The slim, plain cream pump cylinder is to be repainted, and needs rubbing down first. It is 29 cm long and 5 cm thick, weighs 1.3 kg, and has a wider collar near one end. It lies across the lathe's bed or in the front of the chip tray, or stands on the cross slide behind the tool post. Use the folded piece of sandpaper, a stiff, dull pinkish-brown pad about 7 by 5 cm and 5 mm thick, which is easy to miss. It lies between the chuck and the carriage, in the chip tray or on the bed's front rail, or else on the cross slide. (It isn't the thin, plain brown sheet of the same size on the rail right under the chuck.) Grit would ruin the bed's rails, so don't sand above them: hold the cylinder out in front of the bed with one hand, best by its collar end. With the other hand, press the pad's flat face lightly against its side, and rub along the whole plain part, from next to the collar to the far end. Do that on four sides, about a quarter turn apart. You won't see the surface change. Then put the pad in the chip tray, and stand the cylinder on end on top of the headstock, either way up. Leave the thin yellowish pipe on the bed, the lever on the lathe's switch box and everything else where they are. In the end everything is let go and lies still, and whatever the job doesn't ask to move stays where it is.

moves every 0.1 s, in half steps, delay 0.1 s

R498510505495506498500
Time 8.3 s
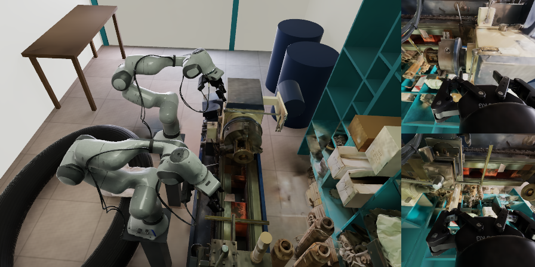C545 R523739386549587497506500600087e373697412 L537737565550587493507504600088e385697564

R499520510491512496500
R496538518482524492500
R493546520478530489500
R493550524475532488500
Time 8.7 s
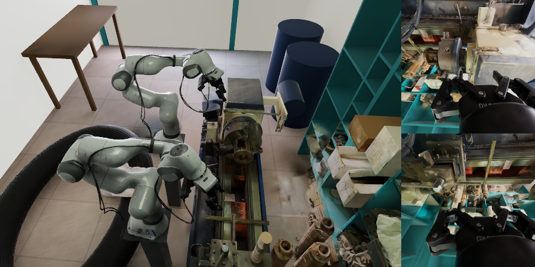C545 R522743389551584484518508598087e371701417 L537737565550587493507504600088e385697564

R493548524475530488500
R498546522476530490500
R502546520478532489500
R532532501480530488500
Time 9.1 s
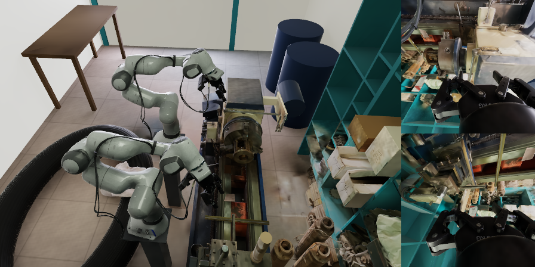C545 R521753394551575459540522589087e370707430 L537737565550587493507504600088e385697564

R560522488481528485500
R554512482488520491500
R551508481489518492500
R552506488488520491500
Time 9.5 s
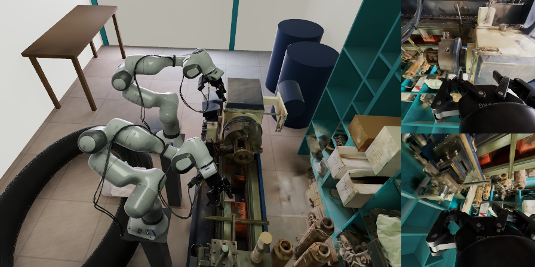C545 R531758392548566442557527578087e384701446 L537737565550587493507504600088e385697564

R558512485486520491500
R568510475486520491500
R568508479487522489500
R559512486487520489500
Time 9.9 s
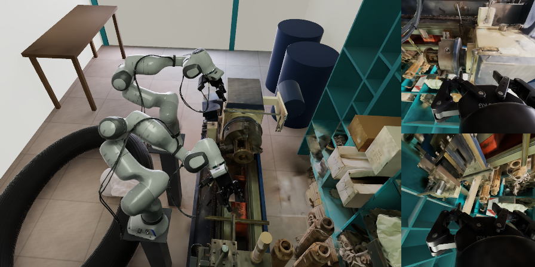C545 R542760388543557430570529566087e403698459 L537737565550587493507504600088e385697564

R561510483487520489500
R565508481487522489500
R560508481486520491500e597528541
R562512480485522490500e598538538
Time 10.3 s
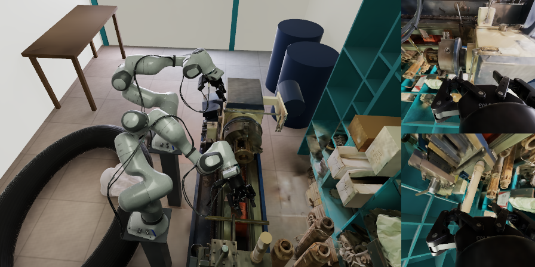C545 R555762384535547419581528552087e423703471 L537737565550587493507504600088e385697564

R559514479486524487500
R549514485486520491500
R533526482484520488500
R512540480483524482500
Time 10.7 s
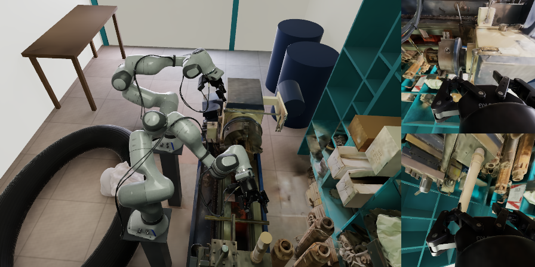C545 R566765380526536410590525536087e442714478 L537737565550587493507504600088e385697564

R506554478476528481500
R512558475477528483500
R512554475481526481500
R507546480483524482500
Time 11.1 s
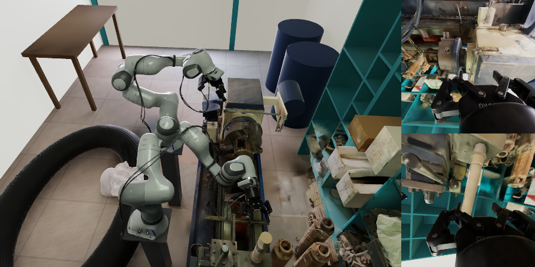C545 R567776375512519403598516515087e453732483 L537737565550587493507504600088e385697564

R505530488488516491500
R504524491489514492500
R501520490493514490500
R503528489491514491500
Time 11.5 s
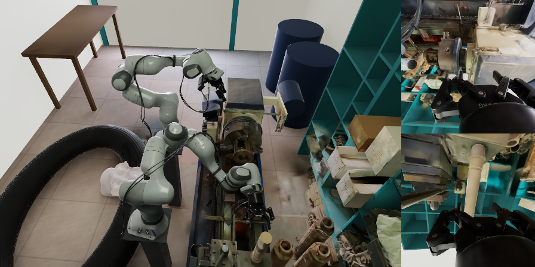C545 R567782372501510400600509501087e461743482 L537737565550587493507504600088e385697564

R506524490492510493500
R503514494493508495500e527498490
R501512497495506496500e522484490
R503512496497506495500
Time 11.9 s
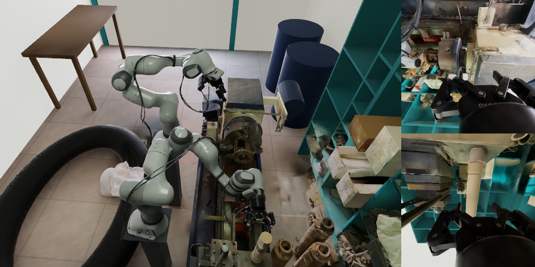C545 R568787370494504400600504494087e467749481 L537737565550587493507504600088e385697564

R503510494495506496500
R502514495493506495500
R501512497495506496500e519494490
R500504500e516480491
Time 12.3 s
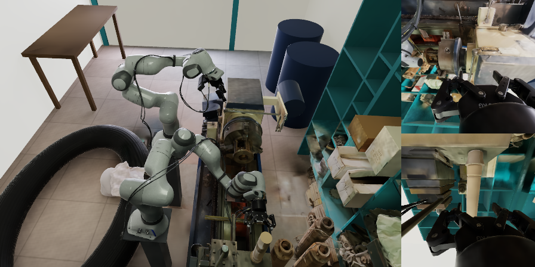C545 R568789369490501400600500490087e470749479 L537737565550587493507504600088e385697564

R502496499
hold
hold
hold
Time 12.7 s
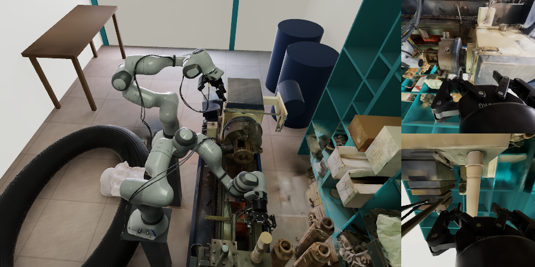C545 R568790369489501401599500489087e472747478 L537737565550587493507504600088e385697564

hold
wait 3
R491500471
R485500442498500501500
R487502439
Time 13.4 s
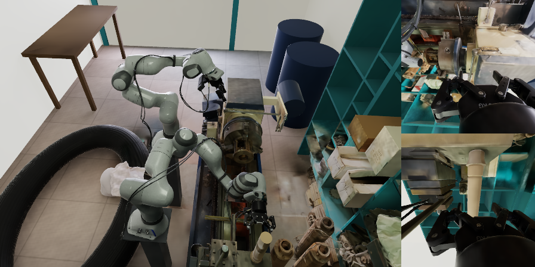C545 R567789366488501401599500488087e472747478 L537737565550587493507504600088e385697564

R495502441
R496500443e525490484
R497498445e525484484
R502500462
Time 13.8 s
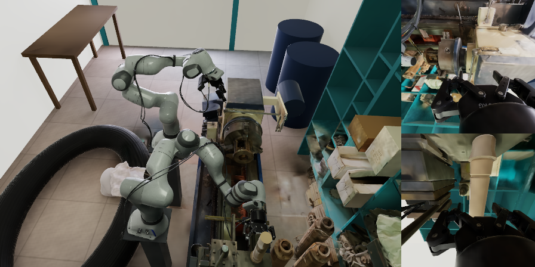C545 R565789353489500401599500489087e476747476 L537737565550587493507504600088e385697564

R502500487
R500500500498498501460
R499500498498498501460
R503500496500498500460
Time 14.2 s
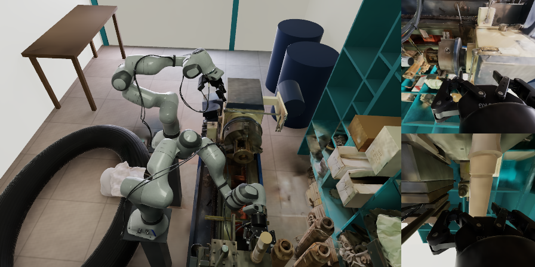C545 R564790350489500401599500489080e478746475 L537737565550587493507504600088e385697564

R502500499500500500460e505494497
R502500499500500500460
R502500499500500500460
R502502499500500500460
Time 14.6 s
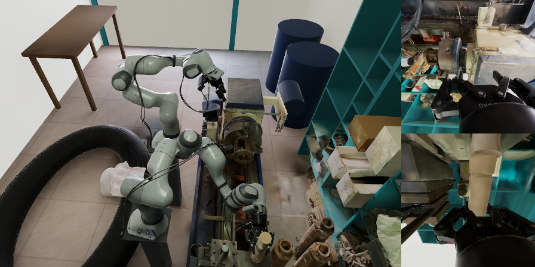C545 R565789349489500401599500489050e478745475 L537737565550587493507504600088e385697564

R502502499500500500460
R502502499500500500460
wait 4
R502488504 L499498498500502500500
R502474508 L498498496501504502500
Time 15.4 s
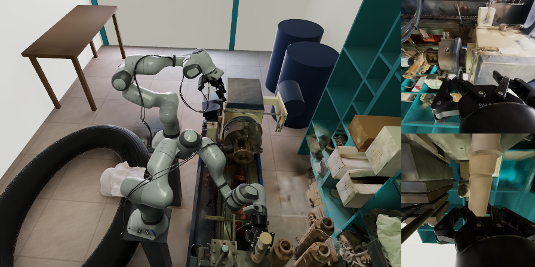C545 R565789349489500401599500489050e478744474 L537737565550587493507503600088e385697564

R504458532510500501490 L493496492502508504500
R505440552515500503490 L492494489504512503500
R500436550513502502490 L493494492504510503500
R491448550515502503490 L491494491504512503500
